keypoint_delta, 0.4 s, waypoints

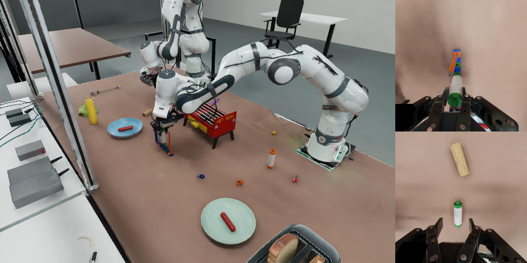R -225 704 1520, 22 96 15, -66 3 75, 59. L -179 702 1067, -15 96 22, -81 0 -58, 28. Camera 806, 0 55 84, 100 0 0

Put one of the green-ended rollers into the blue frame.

R500501500497500502503500496 L499503499525501518480500486
